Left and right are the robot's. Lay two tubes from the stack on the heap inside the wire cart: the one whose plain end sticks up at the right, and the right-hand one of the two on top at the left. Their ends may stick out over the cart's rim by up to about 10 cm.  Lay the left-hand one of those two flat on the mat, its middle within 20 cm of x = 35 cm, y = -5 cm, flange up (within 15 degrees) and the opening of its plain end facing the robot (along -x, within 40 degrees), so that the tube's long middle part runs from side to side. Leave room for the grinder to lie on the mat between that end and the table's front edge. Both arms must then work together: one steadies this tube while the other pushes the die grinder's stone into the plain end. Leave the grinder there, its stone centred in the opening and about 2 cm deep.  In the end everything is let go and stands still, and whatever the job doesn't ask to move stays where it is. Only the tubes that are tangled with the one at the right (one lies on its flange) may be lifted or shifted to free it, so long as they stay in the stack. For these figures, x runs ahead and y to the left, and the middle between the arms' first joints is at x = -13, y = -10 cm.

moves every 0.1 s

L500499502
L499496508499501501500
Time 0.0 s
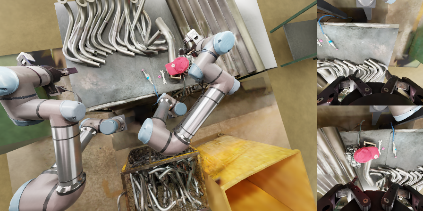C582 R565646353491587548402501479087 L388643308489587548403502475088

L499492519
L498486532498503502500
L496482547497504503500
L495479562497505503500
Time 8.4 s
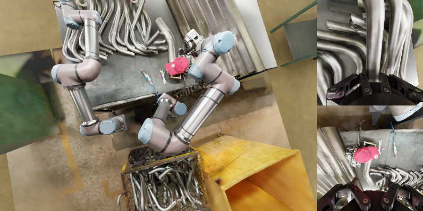C582 R565646353491587548402501479087 L361719447488596524403483519039

L525435497
L518432498
L512432499
L509432499
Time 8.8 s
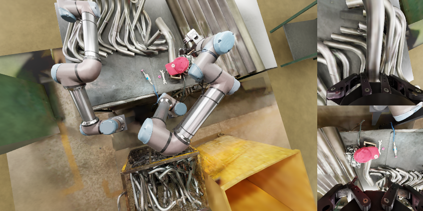C582 R565646353491587548402501479087 L367702446488596524403483519039

L506447500
L504466500
L503480500
L502488500
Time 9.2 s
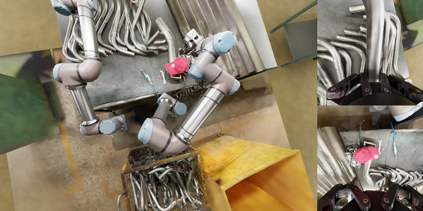C582 R565646353491587548402501479087 L367693446487596524403483519039

L502493500
L502495500
L502496500
L502497500
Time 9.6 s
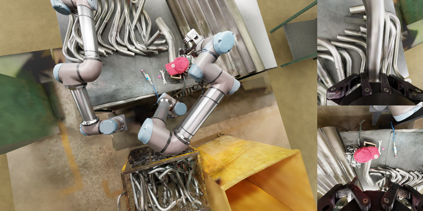C582 R565646353491587548402501479087 L368692446488596524403483519039

L501497500
L500497500
hold
hold
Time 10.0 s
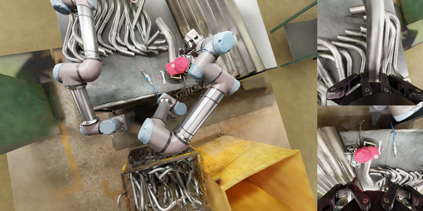C582 R565646353491587548402501479087 L368691446488596525403483519039

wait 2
L492500497500499500490
L471495488500494499490
L437488473501486499490
L397478451502477499490
L408481455502479499490
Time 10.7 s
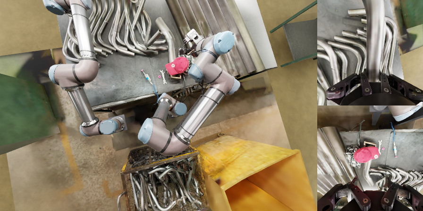C582 R565646353491587548402501479087 L359689443487596525402483512039

L378474433503471500490
L407480446502478500490
L376473417503469500490
L403479432503476500490
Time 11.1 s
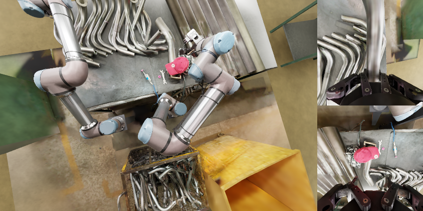C582 R565646353491587548402501479087 L333684429482596523402483491039

L371472395504465499490
L399478414503472499490
L425484434502479500490
L399477396504470500490
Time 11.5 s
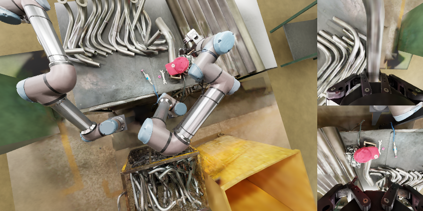C582 R565646353491587548402501479087 L304677406476595520408484465039

L423482417503476500490
L387474359505462500490
L411479383504469500490
L434485409503476500490
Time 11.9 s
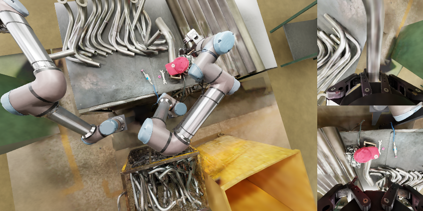C582 R565646353491587548402501479087 L281672380472594517419486442039

L418480363504466501490
L438485391503473501490
L450488410502478501490
L437482357504466501490
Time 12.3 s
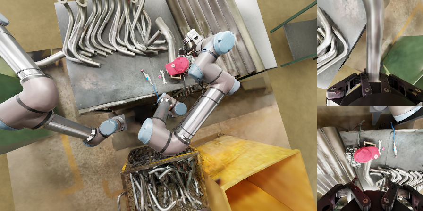C582 R565646353491587548402501479087 L266668354468594513434487426039

L453487385504473501490
L462489404503478501490
L456485350505466502490
L468490379504473501490
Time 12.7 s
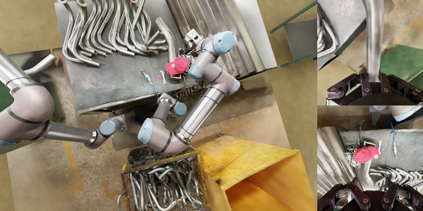C582 R565646353491587548402501479087 L254665326465593508453489412039

L475492400503477501490
L476489347504466502490
L484493378503472502490
L488494400503477502490
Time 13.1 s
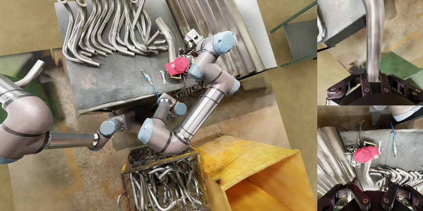C582 R565646353491587548402501479087 L248662295462593502476492403039

L496493349504466503490
L500495380504473502490
L513495319505459504490
L514496356504467503490
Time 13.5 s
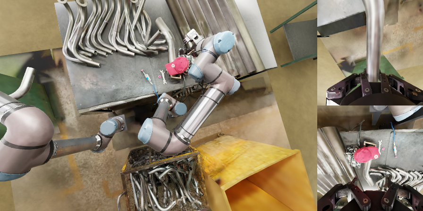C582 R565646353491587548402501479087 L247661263460592495501495400039

L513498391503475502490
L531500358504466504490
L527501391503474503490
L550503346504461505490
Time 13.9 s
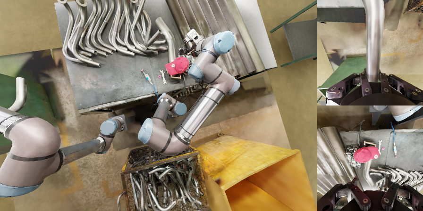C582 R565646353491587548402501479087 L253660232460591488527499404039

L543503380504469504490
L565507352504461505490
L553506389503470504490
L573510371504464505490
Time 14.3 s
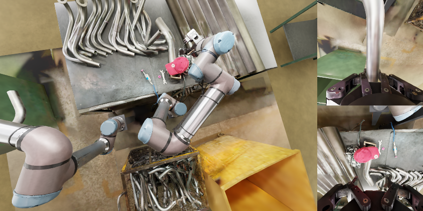C582 R565646353491587548402501479087 L265661199462590479553503415039

L557508405503473504490
L574511393503468505490
L583513393503466506490
L569511415502473504490
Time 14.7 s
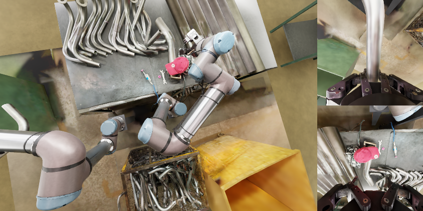C582 R565646353491587548402501479087 L279663177464589473570507429039

L572512420502473504490
L564512435502476504490
L553510448501481503490
L537507465501486502490
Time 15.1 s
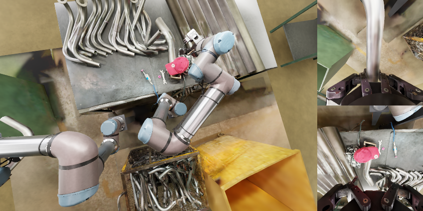C582 R565646353491587548402501479087 L297666157468588467585511448039

L523505479500492501490
L512503489500496501490
L506502494
L502501497
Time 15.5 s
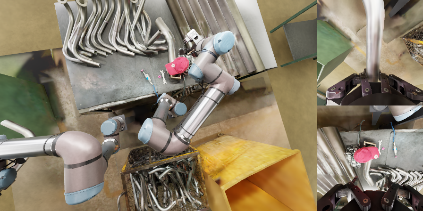C582 R565646353491587548402501479087 L301667153468588465587512452039

L501501498
hold
L499501495500498500490
L498501484501495501490
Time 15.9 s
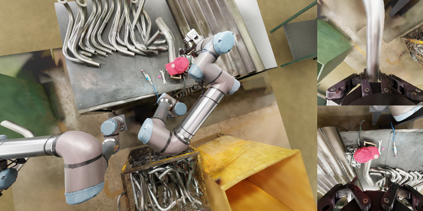C582 R565646353491587548402501479087 L302667153468588465587513453039

L496502466501490502490
L495504443501484503490
L496506417501477504490
L501511390502470506490
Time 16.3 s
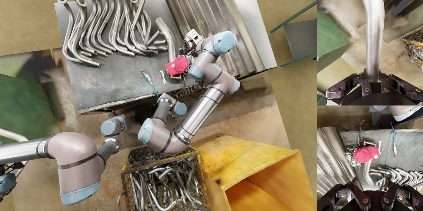C582 R565646353491587548402501479087 L301668144470588463591514461039

L510516363502464507490
L511514387501471506490
L524520368501466507490
L520516402500475505490
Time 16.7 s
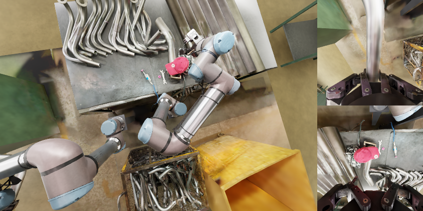C582 R565646353491587548402501479087 L303672111478587456597520490039

L537523374500469507490
L531519403500476505490
L554529371500468507490
L545523400500475505490
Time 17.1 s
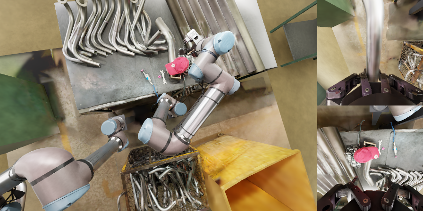C582 R565646353491587548402501479087 L312677084484586452596525513039

L573535367499467507490
L560528397499474506490
L595541366498466508490
L577533397499473506490
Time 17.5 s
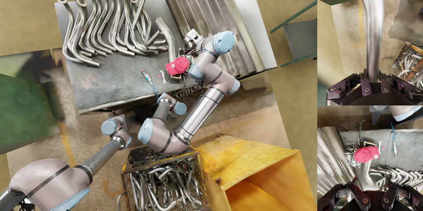C582 R565646353491587548402501479087 L328685055492585448588530536039

L617548371498465508490
L594538402498473506490
L572529428499480504490
L611543410498472505490
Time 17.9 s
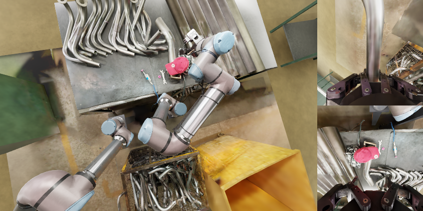C582 R565646353491587548402501479087 L351695030501584446576535555039

L588534431498478504490
L645554405497467506490
L619544426497474505490
L591534446497480504490
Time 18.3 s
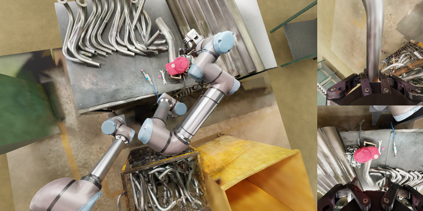C582 R565646353491587548402501479087 L378705011509583446560539570039

L635549437496473505490
L605538453497479504490
L667560442496468506490
L635549457496475505490
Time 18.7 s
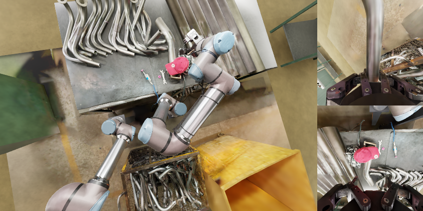C582 R565646353491587548402501479087 L408716000517582446543543580039

L603537469497481504490
L644552471496475505490
L612540479497480504490
L669561482495471505490
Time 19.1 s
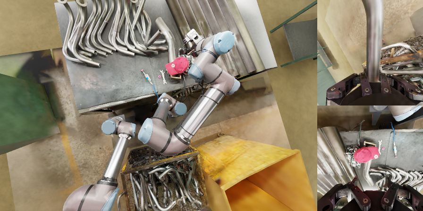C582 R565646353491587548402501479087 L439727000525582448525547585039

L635550489496477503490
L601537494497483502490
L637551503496477503490
L604539504496483503490
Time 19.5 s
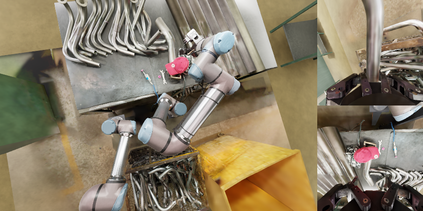C582 R565646353491587548402501479087 L470738000532581451508550586039

L652557516495475503490
L621546515496480503490
L649558528495475503490
L614544524496481502490
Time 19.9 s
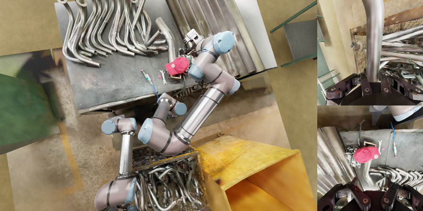C582 R565646353491587548402501479087 L503751000539580454491553584039

L632552536495478502490
L599540529496483502490
L611545539496481502490
L612547545496481502490
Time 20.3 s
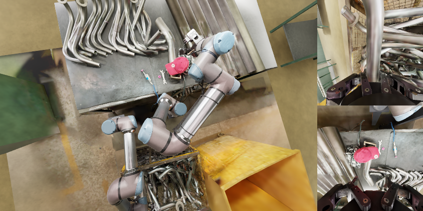C582 R565646353491587548402501479087 L530762000545579459476555580039

L587537536496485501490
L580534536497486501490
L559525528497490501490
L540517519498493501490
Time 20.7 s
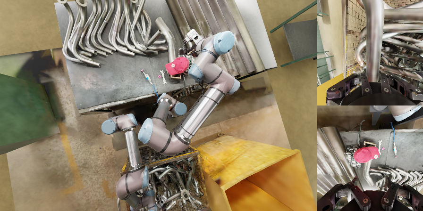C582 R565646353491587548402501479087 L551770008549579462466557575039

L525510512499496500490
L512505505
L505502501
L502501500
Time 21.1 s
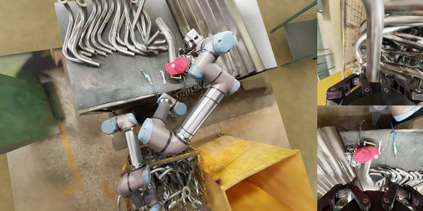C582 R565646353491587548402501479087 L555772010549579463464557574039

hold
hold
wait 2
L500516496
L502551490
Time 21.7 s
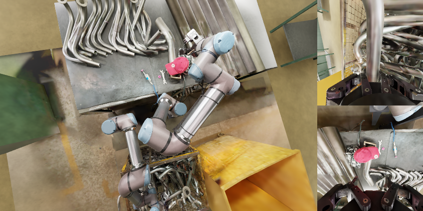C582 R565646353491587548402501479087 L556773010550578463464558573039

L502586487
L502595488
L501577492
L500551495
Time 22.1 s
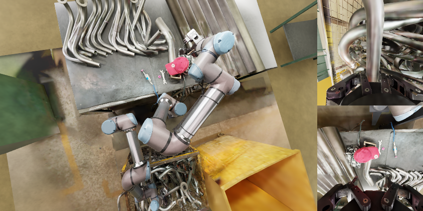C582 R565646353491587548402501479087 L556793007550578463464557574039

L499528498
L499513499
L498506499
L498503499
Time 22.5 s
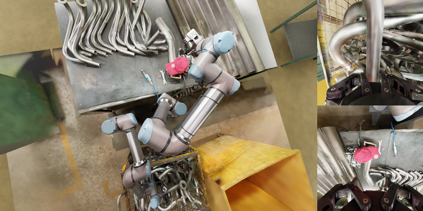C582 R565646353491587548402501479087 L556798007550578463464557574039

L498501499
hold
hold
L500500500
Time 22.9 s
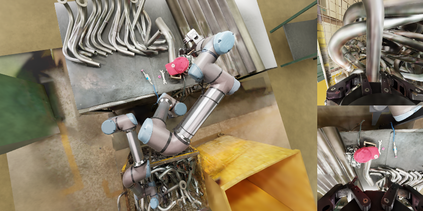C582 R565646353491587548402501479087 L556798007550578463464557574039

L500501500
hold
L501502500
L501503500
L501503500
L501503501
L501503501
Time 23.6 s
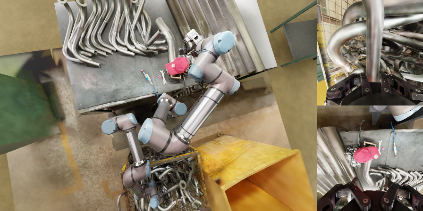C582 R565646353491587548402501479087 L556799006550578463464558573039

L500503501
L500504501
L500504501
L501504501
L501504501
L501504501
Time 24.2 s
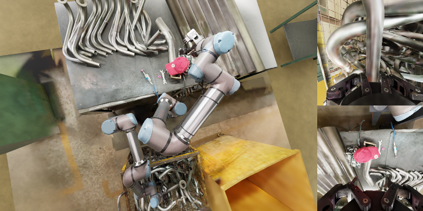C582 R565646353491587548402501479087 L556800006550578463464558573039

L501504501
L500504501
L500505501
L500504501
